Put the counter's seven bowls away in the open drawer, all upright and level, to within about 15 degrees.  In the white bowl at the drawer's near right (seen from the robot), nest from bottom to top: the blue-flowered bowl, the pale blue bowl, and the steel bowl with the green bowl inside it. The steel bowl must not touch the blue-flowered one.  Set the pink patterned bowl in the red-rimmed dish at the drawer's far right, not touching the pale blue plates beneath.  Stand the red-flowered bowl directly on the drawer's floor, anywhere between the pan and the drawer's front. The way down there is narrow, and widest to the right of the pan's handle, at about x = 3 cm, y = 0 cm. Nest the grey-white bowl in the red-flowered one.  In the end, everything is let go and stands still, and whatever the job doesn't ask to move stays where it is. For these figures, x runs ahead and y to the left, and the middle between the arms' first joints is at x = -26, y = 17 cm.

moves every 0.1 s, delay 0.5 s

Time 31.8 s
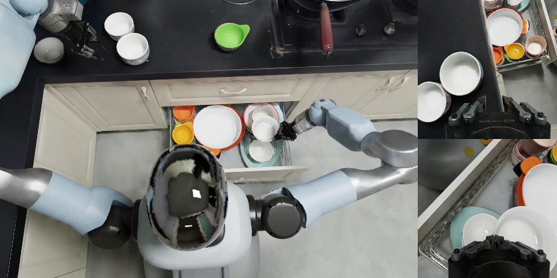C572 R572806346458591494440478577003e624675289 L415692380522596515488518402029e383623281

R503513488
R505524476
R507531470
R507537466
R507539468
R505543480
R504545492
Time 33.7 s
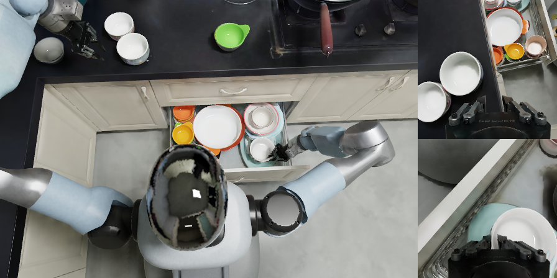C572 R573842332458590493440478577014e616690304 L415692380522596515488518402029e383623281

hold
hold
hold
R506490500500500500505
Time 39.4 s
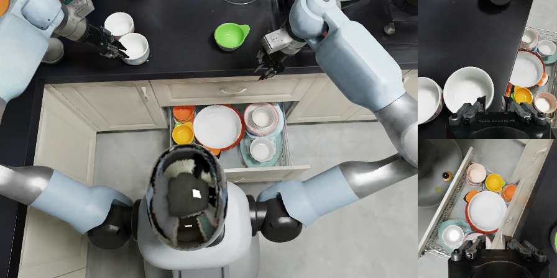C572 R537699365477597507454483587029e608634288 L431700388541588522539505408029e382625284

L505514501499501501471
L502507498499501500471
L500502499499500500481
hold
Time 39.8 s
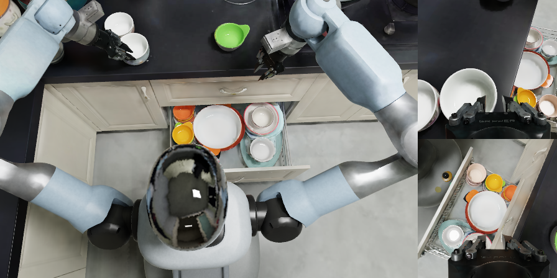C572 R537699365477597507454483587029e608634288 L435708391541588523539505408029e383626287

hold
L501502499
L501491499
L500480499
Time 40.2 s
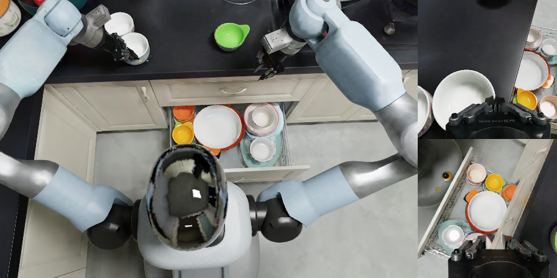C572 R537699365477597507454483587029e608634288 L437712391541588522539505408004e385625289

L500472502
L499471504
L500482502
L501491502e505495498
L501496501e504496499
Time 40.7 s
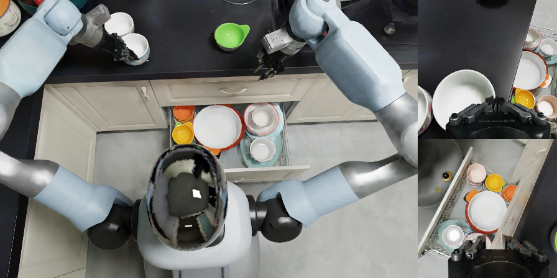C572 R537699365477597507454483587029e608634288 L438711390541589520539503408004e385625289

L500497501
L500497501
L500497501
L500497501
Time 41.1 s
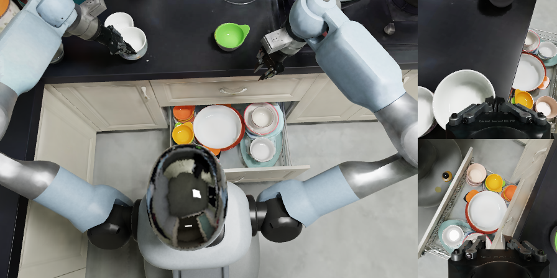C572 R537699365477597507454483587029e608634288 L437704391541589521539503408004e387623288

L500498501
hold
hold
hold
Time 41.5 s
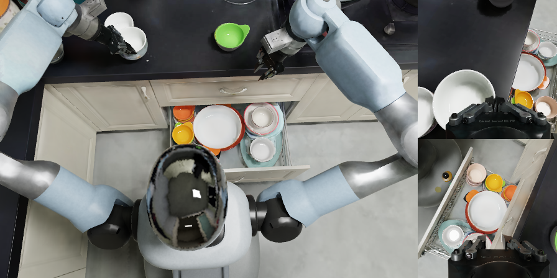C572 R537699365477597507454483587029e608634288 L437703391541589521539503408004e388622288

L511499499500502500496
L522500499500504500496
L543501497500509500496
L555504495499511500496
L565505494499513500496
L567506495499513500496
L568506495499513500496
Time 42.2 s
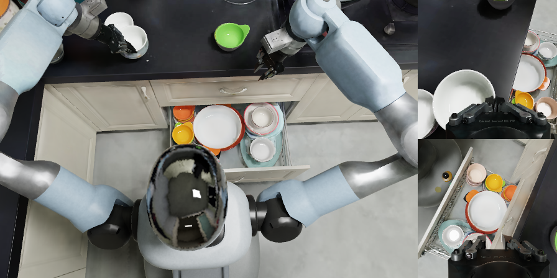C572 R537699365477597507454483587029e608634288 L440702391542588521538504407004e389621288

L567506496500513500496
L551514497500510500496
L537523498500507500496
L516524499499503500496
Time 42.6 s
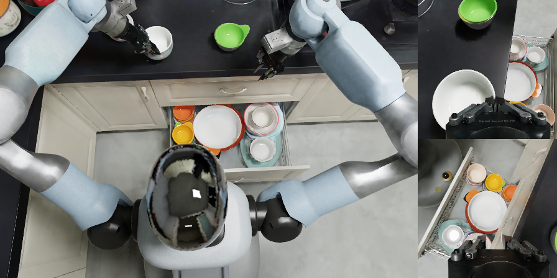C572 R537699365477597507454483587029e608634288 L462702389544588514523504403004e397620295

L506520497e497510510
L500511499499500500526e494508505
L500505498499500500526
L500503498500500501521
